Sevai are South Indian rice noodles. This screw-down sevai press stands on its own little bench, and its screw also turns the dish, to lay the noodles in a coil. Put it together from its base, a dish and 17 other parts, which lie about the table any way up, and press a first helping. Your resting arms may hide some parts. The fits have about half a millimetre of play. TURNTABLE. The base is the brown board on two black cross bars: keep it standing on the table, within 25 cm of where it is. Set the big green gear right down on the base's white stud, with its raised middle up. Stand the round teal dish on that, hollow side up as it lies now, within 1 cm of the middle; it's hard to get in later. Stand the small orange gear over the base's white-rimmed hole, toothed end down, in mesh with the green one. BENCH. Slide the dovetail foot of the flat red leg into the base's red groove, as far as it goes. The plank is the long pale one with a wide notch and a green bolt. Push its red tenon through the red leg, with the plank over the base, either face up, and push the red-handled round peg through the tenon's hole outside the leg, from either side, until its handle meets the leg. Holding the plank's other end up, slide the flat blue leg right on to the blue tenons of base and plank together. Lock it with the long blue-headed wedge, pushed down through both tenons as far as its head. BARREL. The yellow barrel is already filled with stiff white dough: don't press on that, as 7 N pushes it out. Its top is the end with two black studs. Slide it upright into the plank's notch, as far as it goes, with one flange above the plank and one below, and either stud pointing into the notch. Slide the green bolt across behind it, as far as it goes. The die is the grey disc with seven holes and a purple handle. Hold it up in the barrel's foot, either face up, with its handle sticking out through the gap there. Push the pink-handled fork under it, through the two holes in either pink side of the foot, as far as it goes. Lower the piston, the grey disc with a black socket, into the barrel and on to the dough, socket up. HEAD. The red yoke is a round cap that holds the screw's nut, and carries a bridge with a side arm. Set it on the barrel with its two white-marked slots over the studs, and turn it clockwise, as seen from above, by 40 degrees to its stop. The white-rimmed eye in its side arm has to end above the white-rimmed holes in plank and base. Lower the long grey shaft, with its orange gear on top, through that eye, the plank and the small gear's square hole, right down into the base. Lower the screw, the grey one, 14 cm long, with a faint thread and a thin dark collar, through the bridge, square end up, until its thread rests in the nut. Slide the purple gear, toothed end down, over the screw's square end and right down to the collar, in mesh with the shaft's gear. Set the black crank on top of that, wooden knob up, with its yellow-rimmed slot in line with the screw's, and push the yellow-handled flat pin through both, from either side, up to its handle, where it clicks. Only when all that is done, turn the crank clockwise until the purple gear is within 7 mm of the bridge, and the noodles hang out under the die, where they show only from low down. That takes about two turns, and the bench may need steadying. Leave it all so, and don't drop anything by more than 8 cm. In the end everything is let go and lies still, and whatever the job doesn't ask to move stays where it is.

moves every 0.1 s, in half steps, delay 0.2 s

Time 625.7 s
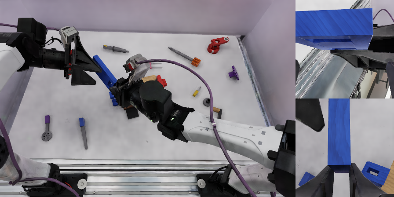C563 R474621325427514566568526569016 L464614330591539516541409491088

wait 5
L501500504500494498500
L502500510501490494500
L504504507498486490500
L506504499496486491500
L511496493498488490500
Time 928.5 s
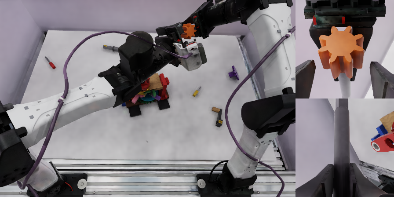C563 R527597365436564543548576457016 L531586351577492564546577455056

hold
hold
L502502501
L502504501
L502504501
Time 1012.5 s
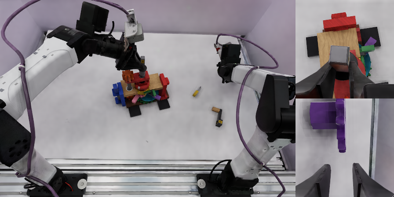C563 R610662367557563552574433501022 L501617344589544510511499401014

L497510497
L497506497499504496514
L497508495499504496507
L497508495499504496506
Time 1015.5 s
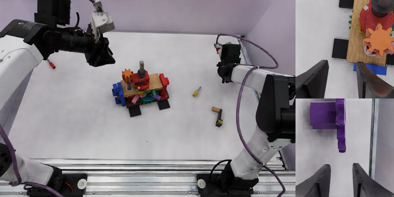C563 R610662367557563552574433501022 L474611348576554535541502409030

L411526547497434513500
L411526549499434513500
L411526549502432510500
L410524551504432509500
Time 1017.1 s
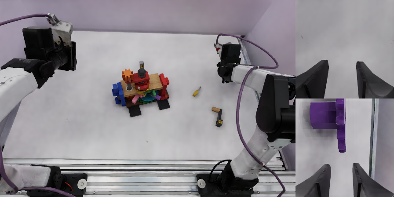C563 R610662367557563552574433501022 L427634363499558581599512493030

L426540543522446499500
L437532536520454499500
L430546534518450500500
L428550534520446499500
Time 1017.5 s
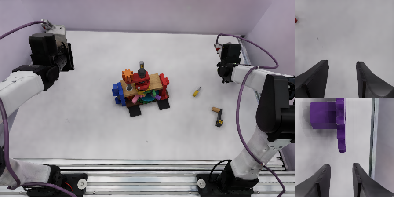C563 R610662367557563552574433501022 L419641367482553583598511514030

L438540532520452499500
L431552529520450499500
L427554528525448500500
L434542526525452500500
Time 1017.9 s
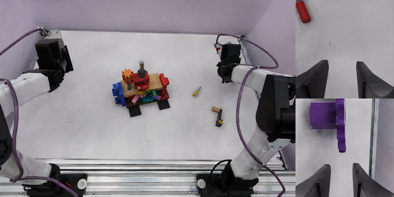C563 R610662367557563552574433501022 L412648370468549581594510532030

R511512510496502501500 L432552523523452501500
R521522518493502504500 L433552521525450500500
R519522518493502504500 L443534520523458501500
R523532519493502504500 L447540517521460501500
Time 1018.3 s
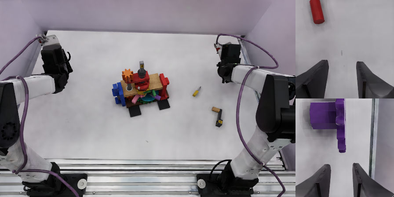C563 R611662367557563552574433501022 L404656373455544577588507547030

R520538516492500502500 L450532516521464501500
R517538518492498502500 L453530518521466501500
R515532519494496501500 L457530517519468502500
R510520516 L460516520517474502500
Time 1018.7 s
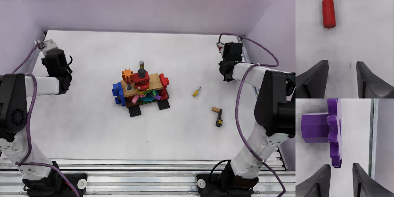C563 R614665370558565550575433500022 L399664374445541573581504558030

R506510515 L464502528517480502500
R502504518 L466494531515482502500
R502504516 L468494530513484503500
R502504516 L471502526511486501500
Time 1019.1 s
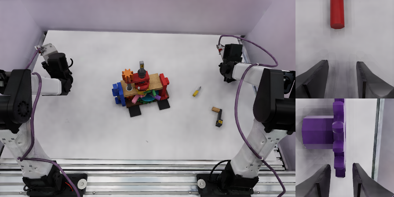C563 R616668370557566548575434502022 L395668375441539571577503563030

R502506516 L472508521509486502500
R501506514 L472510521507488502500
R502504508 L476506520507488502500
L484502518507490502500
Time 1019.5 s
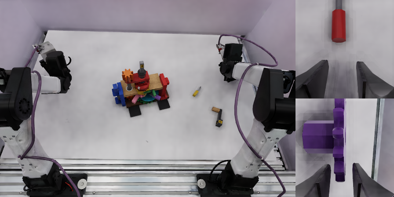C563 R616668371557566549575434503022 L393668378439537570576502565030

L487500515507490502500
L489502513507490502500
L489502513507490502500
L488502511507490502500
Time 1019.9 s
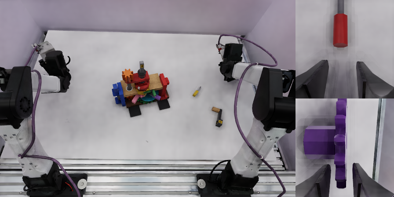C563 R616668372556566550575434503022 L391668379439537570576501565030

L490502509504492501500
L492500502504492501500
L494496501504494501500
L498496500
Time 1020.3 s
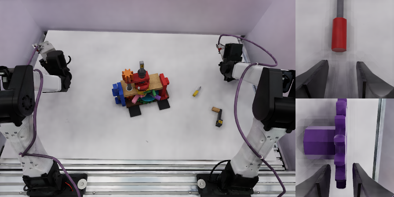C563 R616668372556566550575434503022 L390669380437535569574501567030

hold
hold
hold
hold
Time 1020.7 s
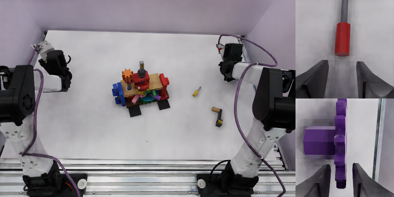C563 R616668372556566550575434503022 L389668380435534568572500569030

hold
R500500500500502500478
R500500500500502500478
R500500500500502500486
R498502499500500500494
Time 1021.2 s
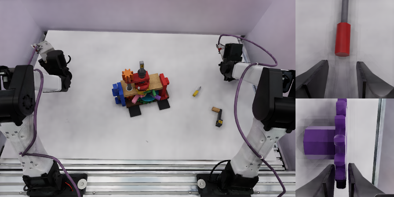C563 R616668372556566550575434503010 L389668380435534568572500569030

R498502499500500500494
R498502499500500500494
R500490498
R500478498
R500460498
R500442498
R498428499
R498416500
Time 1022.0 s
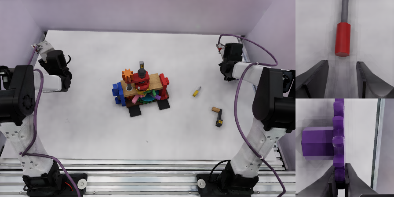C563 R616668372556566549575434504007 L389668380435534568572500569030

R498426500
R500442500
R499460496
R499470496
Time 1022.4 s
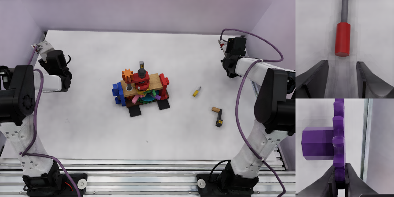C563 R616661372556567549575434504007 L389668380435534568572500569030

R500470498
R500470500
R501472504
R501482504
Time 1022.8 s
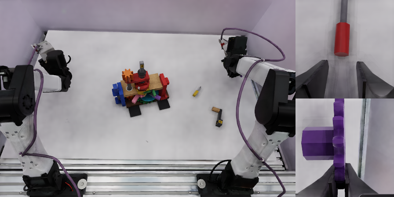C563 R616660371556567548575434505007 L390668380435534568573500569030

R501494504
R500506500
R500508500
R500508500
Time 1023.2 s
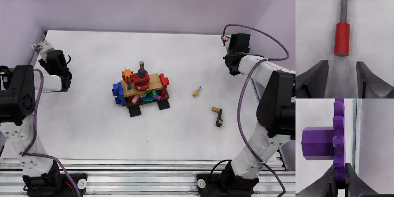C563 R616656372557565550575434502007 L390668380435534568573500569030

R500508500
R500508500
R500508500
R500508500
R500508500
R500508500
R485504499507502511494
R471500501513502519494
R452488495522500530494
R439474488528500536494
R423456480533498541494
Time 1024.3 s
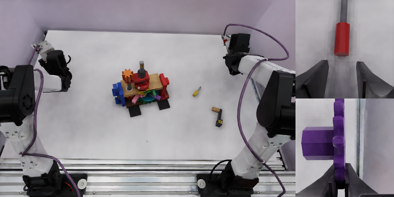C563 R615657372555566551577437499007 L390668380435534568573500569030

R413440482538496544494
R407438482539494548494
R405444480535494551494
R406450480533494552494
